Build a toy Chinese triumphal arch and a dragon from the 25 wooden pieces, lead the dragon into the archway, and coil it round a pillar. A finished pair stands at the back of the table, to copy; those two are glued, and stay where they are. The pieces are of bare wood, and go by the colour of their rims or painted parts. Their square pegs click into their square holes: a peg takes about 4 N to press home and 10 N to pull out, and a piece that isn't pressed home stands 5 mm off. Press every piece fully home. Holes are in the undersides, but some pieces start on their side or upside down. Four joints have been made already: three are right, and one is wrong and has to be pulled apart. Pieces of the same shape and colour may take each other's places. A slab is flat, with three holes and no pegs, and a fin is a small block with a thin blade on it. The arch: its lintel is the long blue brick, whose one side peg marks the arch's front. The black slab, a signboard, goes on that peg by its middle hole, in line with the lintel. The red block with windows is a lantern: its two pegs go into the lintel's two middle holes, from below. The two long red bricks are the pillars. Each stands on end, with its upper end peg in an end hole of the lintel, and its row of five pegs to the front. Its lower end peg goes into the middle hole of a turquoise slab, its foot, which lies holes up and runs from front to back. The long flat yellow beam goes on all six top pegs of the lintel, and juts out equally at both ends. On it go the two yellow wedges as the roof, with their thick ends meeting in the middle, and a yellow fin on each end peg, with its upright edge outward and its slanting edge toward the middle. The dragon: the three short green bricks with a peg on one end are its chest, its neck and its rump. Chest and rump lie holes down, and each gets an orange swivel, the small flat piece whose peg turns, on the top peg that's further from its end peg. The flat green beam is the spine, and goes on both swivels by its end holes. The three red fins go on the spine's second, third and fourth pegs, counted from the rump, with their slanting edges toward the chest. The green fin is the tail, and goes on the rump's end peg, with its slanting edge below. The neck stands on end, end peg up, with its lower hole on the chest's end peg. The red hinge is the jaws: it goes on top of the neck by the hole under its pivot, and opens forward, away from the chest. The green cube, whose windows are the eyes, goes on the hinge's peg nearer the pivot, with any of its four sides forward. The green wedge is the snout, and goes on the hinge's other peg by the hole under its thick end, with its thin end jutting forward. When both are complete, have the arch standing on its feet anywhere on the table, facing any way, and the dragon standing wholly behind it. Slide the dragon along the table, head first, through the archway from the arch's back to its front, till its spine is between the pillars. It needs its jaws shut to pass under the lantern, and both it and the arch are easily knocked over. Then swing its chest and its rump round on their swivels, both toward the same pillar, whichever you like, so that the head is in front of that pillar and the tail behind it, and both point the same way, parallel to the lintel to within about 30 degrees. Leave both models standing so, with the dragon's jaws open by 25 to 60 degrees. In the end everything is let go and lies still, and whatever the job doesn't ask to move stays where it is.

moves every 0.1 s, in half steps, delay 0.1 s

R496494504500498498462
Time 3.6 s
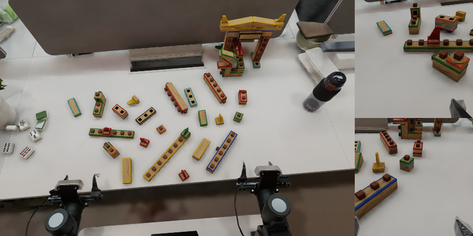C563 R567702310500526597600498501088 L411703300490530595599511507088

R492488505499496494462
R481492512491492483475
R470498518486488473494
R458500527481480462500
R451494534480476454500
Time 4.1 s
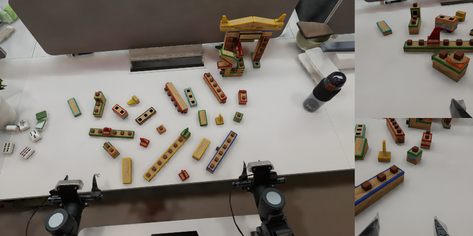C563 R563704312497537593599487509050 L411703300490530595599511507088

R440490541476466446500
R434492543473460440500
R424496546468450433500
R420504545462444427500
R416508547460432422500
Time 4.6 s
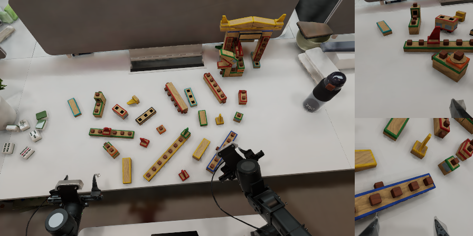C563 R546704322491562578575453546050 L411703300490530595599511507088

R414512543459426420500
R414512539458420424500
R419512535460416428500
R427512532461418435500
R430512526461420439500
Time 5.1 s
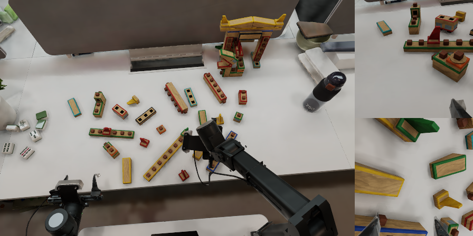C563 R525705335496587550503450587050 L411703300490530595599511507088

R438510521463426445500
R446508518464428451500
R457508514465436457500
R461510511467440459500
R475522506473452468500
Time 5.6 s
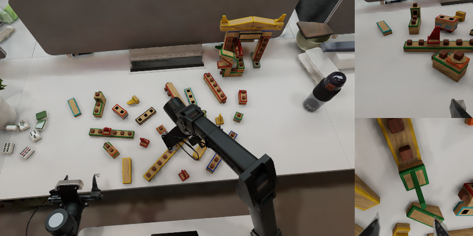C563 R508707346511596526439486578050 L411703300490530595599511507088

R490532503478464474500
R502518498487480485500
R506504495495490492500
R506494495
R506494495
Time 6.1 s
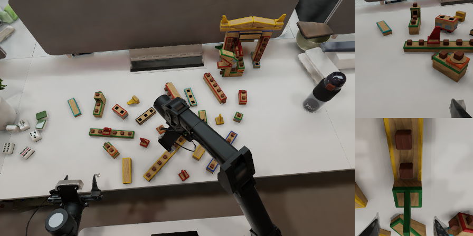C563 R506711347517597519427499568050 L411703300490530595599511507088

R506494495
R506494495
R504492496
R504492496
R504492496
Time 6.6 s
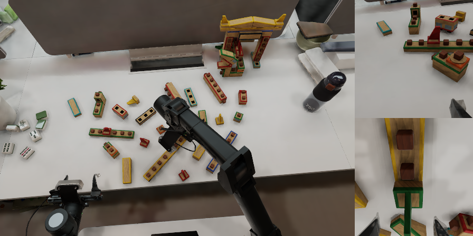C563 R506712347517597519427499568050 L411703300490530595599511507088

R506494495
R506494495
R504494494
R504492496
R504492496
R504492494
R506494495
R506494495
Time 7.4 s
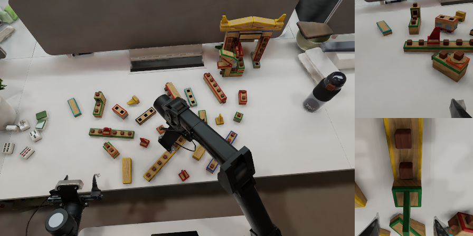C563 R506711347517597520426499568050 L411703300490530595599511507088

R508516497
R510538499498498500500
R510546503
R507538509
R503516506
hold
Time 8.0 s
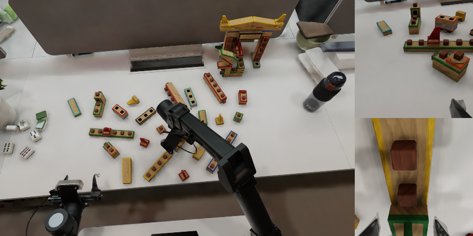C563 R507721348517597519426500568050 L411703300490530595599511507088

R502498496
R503498492
R503496492
R502494494
R501494494
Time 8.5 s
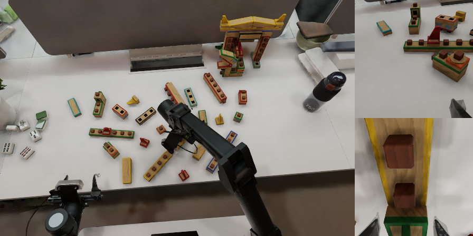C563 R508722348517597520426499568050 L411703300490530595599511507088

R501494494
R501494494
R502494494
R502494494
R502494494
R502494494
R502494494498500500470 L500500500500500500461
R500496496500500500470 L500500500500500500461
R500496498500500500483 L500500500500500500475
R500498498500500500490 L500500500500500500493
R500498498500500500490
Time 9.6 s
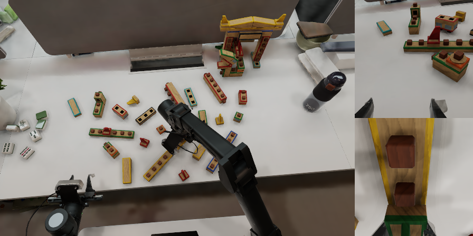C563 R508721348517597519426500567031 L411703300490530595599511507050

R500498498500500500490
hold
R489472493503504514490
R479446488506508529490
R454432478511518559490 L516488503498502482500
R438436469513524583490 L532476507497504464500
R423440465510522599490 L557452513492506431500
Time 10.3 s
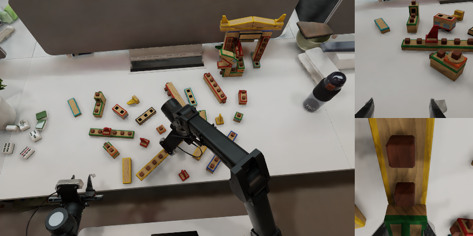C563 R504713343496597522433481571031 L413703300493532594600506505050

R416434469509518605490 L577438517486506408500
R414430469507510603490 L589432520477504396500
R416424469506502601490 L591434518467500391500
R418422469502490595490 L591434516457496392500
R422420467502482591490 L591434516451496395500
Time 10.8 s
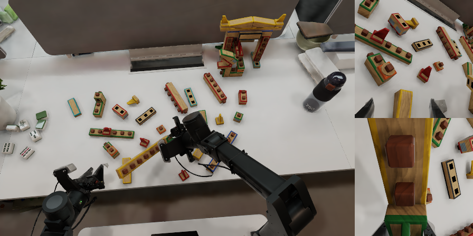C563 R489701332434569529472441576031 L432688305524543587579440508050

R427420466503474581490 L589436516444494401500
R433420466504470575490 L591436514436492404500
R448434474503474556490 L591434512429490410500
R466452479503478538490 L591436512423490415500
R481470486502486522490 L579464515435490436500
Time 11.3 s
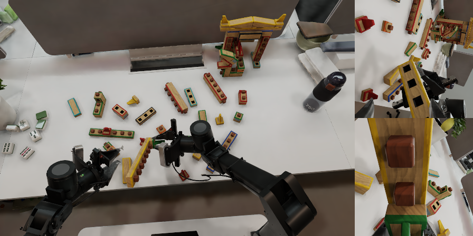C563 R475688325404525516494431572031 L453673310555550567519415549050

R491486493501494510490 L567492518450492456500
R496494500 L535504511472494476500
R496496500 L514494505491498487500
R496496502 L504488502
R496496502 L502492502
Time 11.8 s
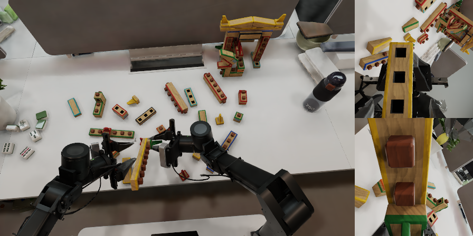C563 R473686324403519512495430572031 L464671312566552555496430571050

R498496502 L500492502
R498496502 L500492502
R498496502 L500492502
R498496502 L500492502
R498496502 L500492502
R498496502 L502496500
L502498500
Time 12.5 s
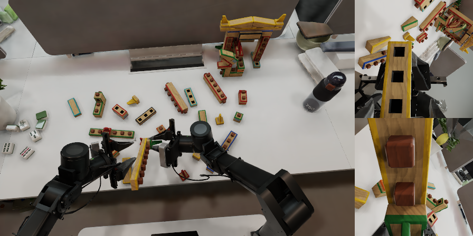C563 R473685324402519512496430572031 L464671312566551555496430571050

hold
hold
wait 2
L515516513
L530532527502502498500
L534546531
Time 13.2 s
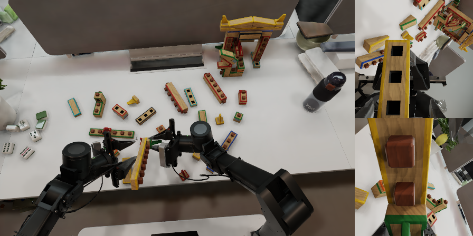C563 R473685324402518512496430572031 L467673314568550554496430571050

L532548531
L518526520
L505508510
L498498504
hold
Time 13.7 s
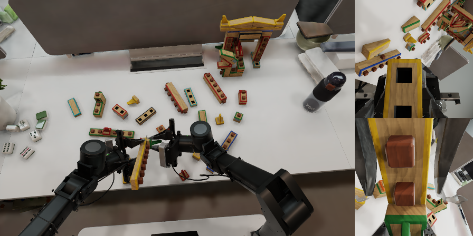C563 R473685324402518512496430572031 L471679318568550554496429571050

hold
hold
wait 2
L498502502500500502470
L500502500500500500470
L500502500500500500482
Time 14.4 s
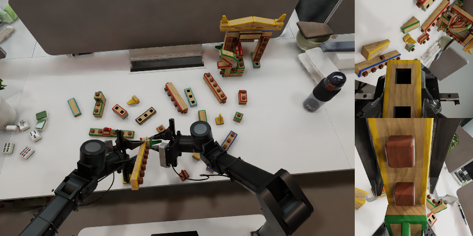C563 R473685324402518512496430572031 L471679318567550555495429570032

L500502500498500502489
L500502500498500502489
L500504498498500500489
R505502508500502500490 L487510507500494504490
R509504515498506500490 L477516514499486508490
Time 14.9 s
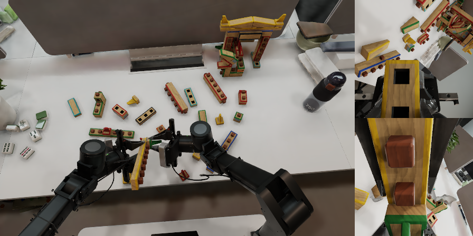C563 R473685324402518512496431572031 L471679318567550555495429570032

R513506517498508498490 L462520523499478512490
R518506524498510498490 L447526532499470516490
R520508528498512498490 L441528535496468518490
R524510530498514496490 L433532538498464520490
R524510528498514496490 L431532536498464520490
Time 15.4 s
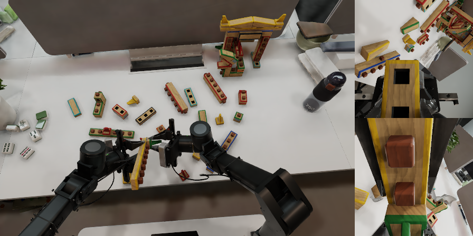C563 R473686324402518512496430572031 L471679319567550555495429570032

R522510528496512496490 L429530534498466520490
R515506517498508498490 L429526528496470518490
R509504507498504500490 L432522522497474516490
R504504500498500500490 L441514507497488510490
R502502496498498500490 L454504494500500504490
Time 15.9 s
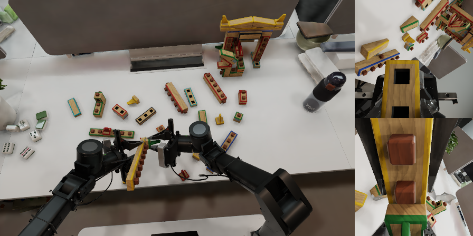C563 R472685323402517511496430571031 L469678318569548554495429570032

R508506503 L460510499499496506490
R513512511498504496490 L467514507497490508490
R517514517498508496490 L471516514497486510490
R517514517498508496490 L471516514497486510490
R517514517498508496490 L471516514497486510490
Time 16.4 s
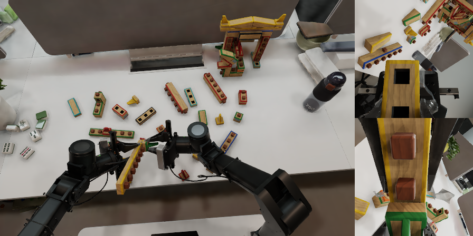C563 R470683321401515507494430571031 L467677316573546550497429570032

R517514517498508496490 L471516514497486510490
R517514517498508496490 L471516514497486510490
R517514517498508496490 L471516514497486510490
R517514517498508496490 L471516514497486510490
R517514517498508496490 L471516514497486510490
R517514517498508496490 L471516514497486510490
R517514517498508496490 L471516514497486510490
R517514517498508496490 L473516514497486510490
R517514515498508496490 L503516516497486510490
R517514517498508496490 L531516519497486510490
R513512515498506496490 L525512516499488508490
R505506506 L509506507500494504490
R500504502 L500504502
R500502504
